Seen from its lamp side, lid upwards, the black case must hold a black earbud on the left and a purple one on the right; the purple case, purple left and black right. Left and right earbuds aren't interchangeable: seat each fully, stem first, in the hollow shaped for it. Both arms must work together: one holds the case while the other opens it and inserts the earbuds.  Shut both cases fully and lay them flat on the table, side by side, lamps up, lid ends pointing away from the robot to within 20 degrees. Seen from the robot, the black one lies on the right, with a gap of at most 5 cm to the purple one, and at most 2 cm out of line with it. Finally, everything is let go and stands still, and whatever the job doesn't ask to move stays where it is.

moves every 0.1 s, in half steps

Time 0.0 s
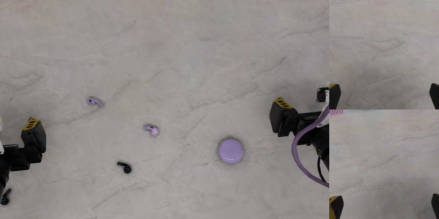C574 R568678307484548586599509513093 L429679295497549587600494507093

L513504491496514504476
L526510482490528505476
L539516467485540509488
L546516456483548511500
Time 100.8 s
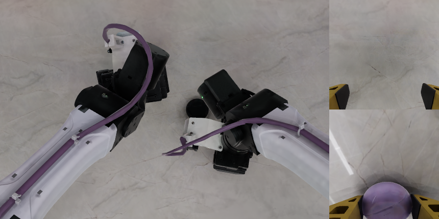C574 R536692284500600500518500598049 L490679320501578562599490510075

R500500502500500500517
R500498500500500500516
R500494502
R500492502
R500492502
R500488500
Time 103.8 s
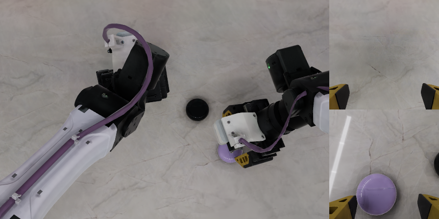C574 R536687287447583486469496595065 L490679320501578562599490510075

R496492480491494509500
R498494480491496507500
R499494482492498505500
R501498488494498503500
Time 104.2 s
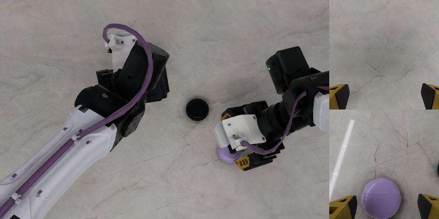C574 R535686286444581482466497594065 L490679320501578562599490510075

R501500492
R502500496
hold
R504502502
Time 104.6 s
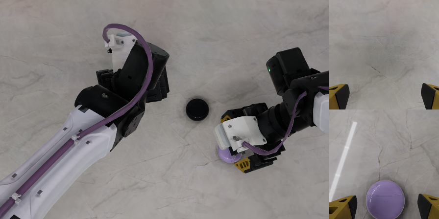C574 R535686285444580481466499594065 L490679320501578562599490510075

hold
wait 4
R500512500
R500522500
R500528500502502500500
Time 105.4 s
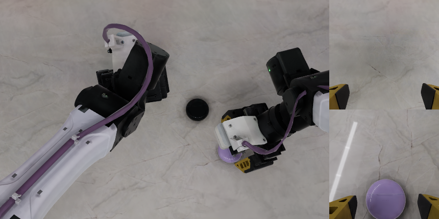C574 R536687285444580480466500594065 L490679320501578562599490510075

R500530502
R500530500
R502530498
R502532494
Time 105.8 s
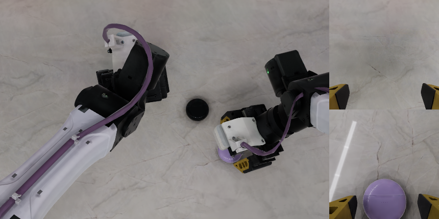C574 R536689285444581481466499594065 L490679320501578562599490510075

R502532494
R502528494
R500522496
R500516498
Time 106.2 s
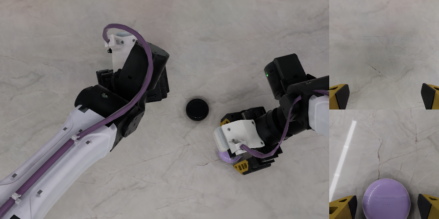C574 R536691284444581481466499594065 L490679320501578562599490510075

R500514498
R500514496
R500514496
R500512496
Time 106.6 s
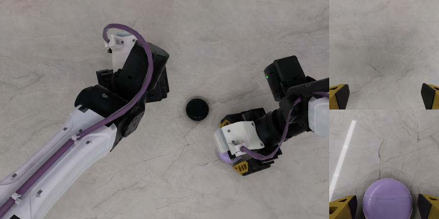C574 R536692284444581481466498594065 L490679320501578562599490510075

R500506500
hold
hold
hold
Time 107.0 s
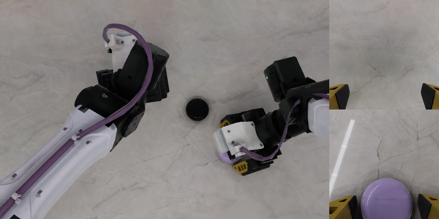C574 R536693284444581482466497594065 L490679320501578562599490510075

hold
hold
R500500498498500498460
R500500498498500498460
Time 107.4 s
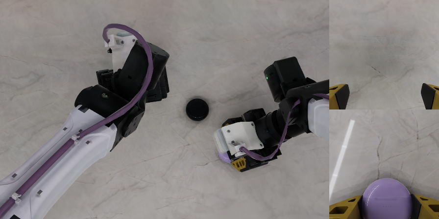C574 R536693284444581482467498594049 L490679320501578562599490510075

R500500498498500498460
R502500498498500498460
R502500498498500498460
R497486494496498504490 L502494498500516502460
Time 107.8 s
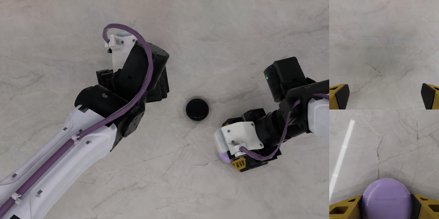C574 R536693284444581482467498594049 L490679320501578562599490510066

R493472489495498508490 L504486494502532502460
R478456494490502521490 L505480484502546504460
R464438501489506537490 L504466480502554502464
R440430517490508545490 L504436480506556497474
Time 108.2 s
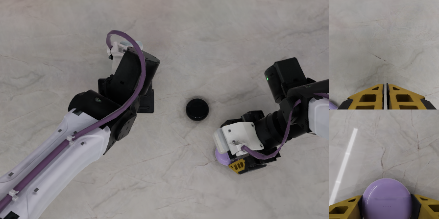C574 R533690283437575479468500595049 L487684316507583556600496494002

R423428530490510549490 L505414482511556493500
R421436532492510544490 L505414482513550491500
R413444529493508540490 L502422478511546493500
R401448528497504538490 L496432472509544493500
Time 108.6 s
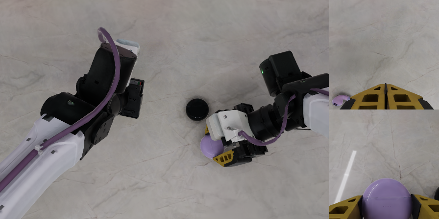C574 R524684285424562478474502597049 L484677313518582554597496474000

R393448533501504538490 L491432467506546495500
R415454533505502533490 L494440471506538495500
R417452535505504533490 L493438467506538495500
R411448539505502533490 L489442459504540494500
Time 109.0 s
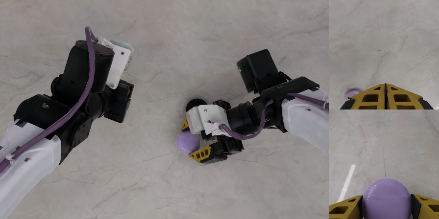C574 R512682287417552478476502597049 L481671310526582552592496460000

R397444538507502535490 L482442450502542494500
R413448533508500531490 L487446459504536494500
R413444531509500533490 L488446457504536494500
R411442533509500535490 L490450453504540494500
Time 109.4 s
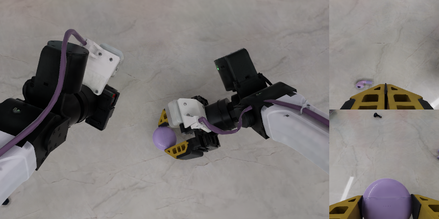C574 R501679288412543478477502597049 L476666306533582548586496448000

R399438532509500537490 L482450446504544494500
R414442525509498533490 L486454455504536494500
R412440521509498533490 L488454453505538492500
R410438521509498537490 L490458451505542492500
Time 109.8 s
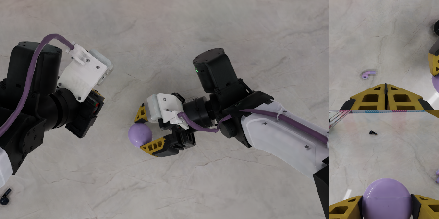C574 R489677289408534478478503597049 L471663301539582543578496437000

R396436518509496539490 L483460444505544492500
R415440513511496535490 L488462451505538492500
R413440511509496535490 L492464451507538493500
R409438513509496539490 L492466449507542493500
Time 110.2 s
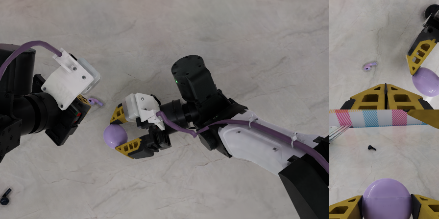C574 R477676289406523477477505597049 L466660297544581538568497427000

R397444510509496543490 L486470445507544493500
R417446505509496537490 L492470451505538492500
R421450504509498541490 L492474449505542492500
R425446512510500545490 L494476449505544492500
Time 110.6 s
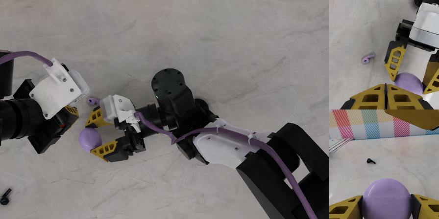C574 R465678288404511474474508596049 L461660293548582531557498418000

R424450516510502549490 L492476453507542493500
R443452507509502541490 L499472460507536491500
R465440505513504533490 L501478464507542491500
R481428510518506528490 L499484468507548491500
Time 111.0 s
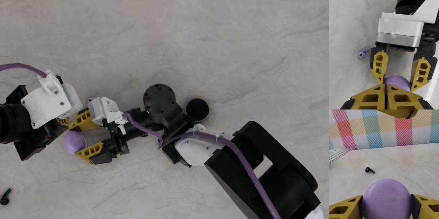C574 R458681286404500471471511595049 L457661290551582524544499410000

R485428517520508524490 L500484476507542491500
R487438517520508522490 L511490489503536490500
R487444517518508520490 L521494494501528490500
R487444517519508518490 L522494500501524488500
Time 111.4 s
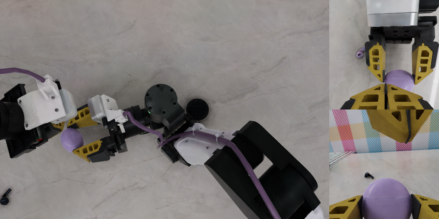C574 R457678287404497472472507596049 L456662290553583519531501405000

R489452513517508515490 L522490496501518488500
R493466507513506511490 L523490494501514486500
R496474502509504509490 L525490490499512486500
R496478500507502507490 L527494490499510486500
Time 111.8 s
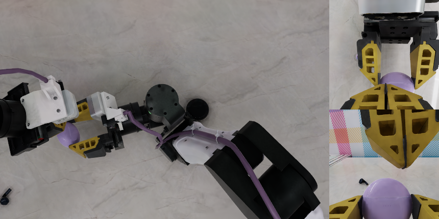C574 R456675289403494475474502597049 L456664290554583517528502404000

R498484500506500504490 L527496490497508488500
R498488500 L523494492499508488500
R500490500 L523492490499508488500
R500492500 L523492490499508488500
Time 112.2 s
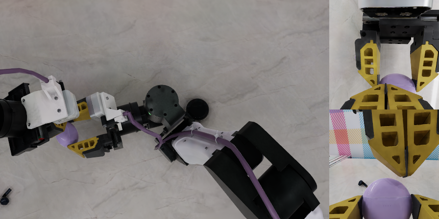C574 R456674289404493475475500597049 L456664290554583517528501404000

R500492500 L523490490499508488500
R500492500 L523492490499508488500
R500494500 L521492490499506488500
R500494500 L517494491499506490500
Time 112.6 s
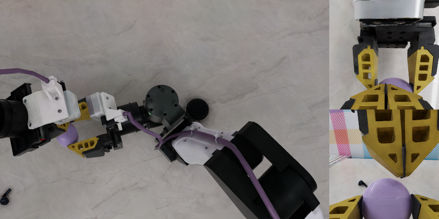C574 R456674289404493475475500597049 L458663290557581516526500403000

R500494500 L511496493498504494500
R500494500 L504500494
L502502496
hold
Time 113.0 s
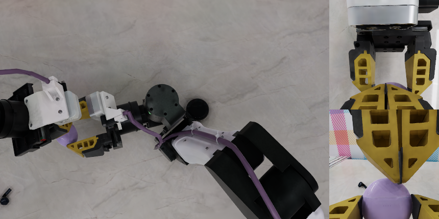C574 R456673289404493475475499597049 L459663290559579515525500403000

hold
R500504500 L498502498
R500504498
R500504500
R500504500
R500504500
R500504500
R500504498
R500504498 L505512492
R500504498 L513522487
R500504498 L513524491
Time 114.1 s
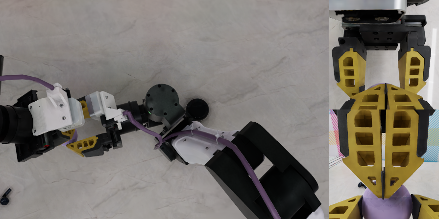C574 R456672289404493475475499597049 L459665287559580512524496403000

R500504498 L510514505
R500504500 L499504516508496501500
L491502515506494500500
L485500513506494500500
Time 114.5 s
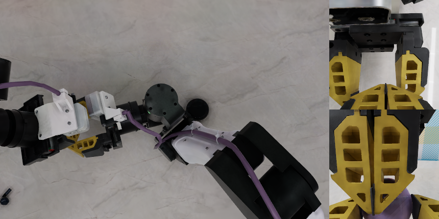C574 R456673289404494475474500597049 L461668286559580511522497403000

L481500510504494500500
L475500506504496500500
L469498506504496500500
L464498503504496500500
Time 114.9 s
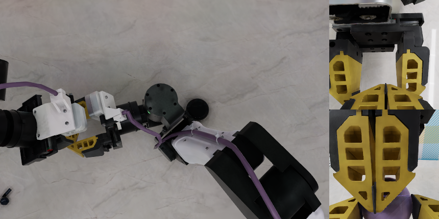C574 R456673289404494475474501597049 L460668286561578511522497403000

L462498503504496504500
L462498499504496504500
L462498495502496506500
L466500495502496506500
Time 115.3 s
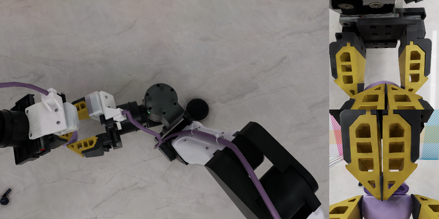C574 R456673289403494475474501597049 L458668287562577512522497403000

L464500493501496508500
L464500493501496508500
L467498491501496508500
L471496492501498508500
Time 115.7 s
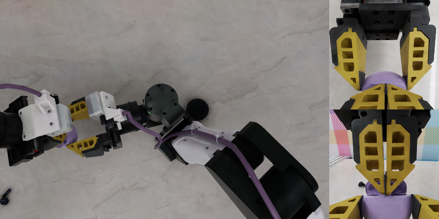C574 R456673289404493474474500597049 L455669286562578513523497403000

L476494494502498506500
L480492494502498506500
L480492494502496506500
L480492494502496506500
L480492494502496506500
L480492494502496506500
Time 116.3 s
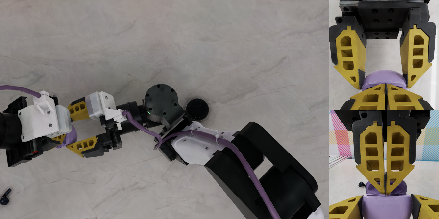C574 R456673289404493474474499597049 L454669286561578513523498403000

L482492497502496506500
L484494497502498506500
R502502502 L490498499
R502504502 L494502500
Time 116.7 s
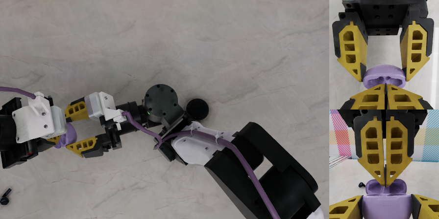C574 R455672289404493474474499597049 L453668285560579514524499403000

R502504500
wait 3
L495492490496500502500
L492482479490502503500
L480472472489510517500
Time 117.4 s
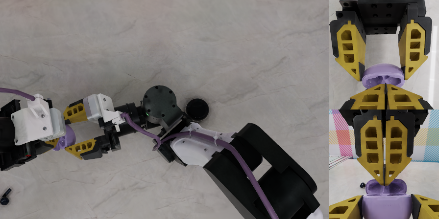C574 R455672287404493473473499596049 L452667283558580511523497403000

R504504504 L472464474488516529500
R502502476 L482462495493522534500
R500502446498504500490 L499464516498524530500
R499502420 L514474529498526526500
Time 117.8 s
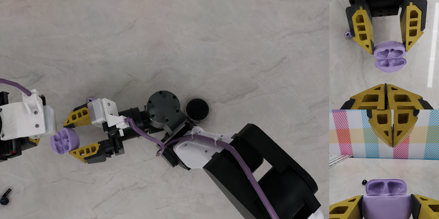C574 R457675285404494474474501597049 L446660284543590507516500401000

R492486405 L529496540496528524536
R486470401506502504490 L536510547498528522536
R488466407506502504490 L538514555500526522522
R493472441506504504490 L541530562502526522500
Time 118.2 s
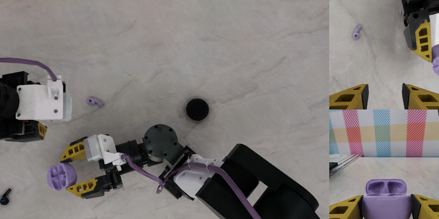C574 R456675269404494472472502596049 L448659292529596503503502400035

R494478473506504504490 L545544568504528522500
R498482496504506502490 L545554566502526520500
R498486498 L547566558500526520500
R500486498 L548574552499524518500
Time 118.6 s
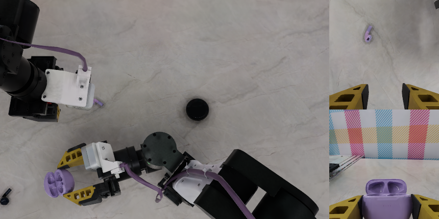C574 R455674267404494473473501596049 L451666301517598501492503400035

R500486498 L548576546499522516500
R500488498 L545564536499518510500
R498494498 L542556530499518508500
R498502496 L542548528500516506500
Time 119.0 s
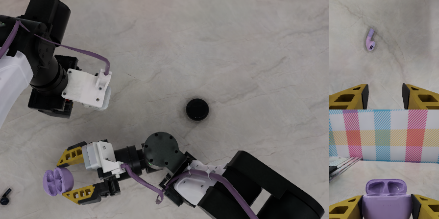C574 R455672267403493475475499597049 L454675306507600498482499402035

R498508496 L544546528500514506500
R498508494 L543546520498514504500
R498506496 L539544511496512504500
R498506496 L535536509498510502500
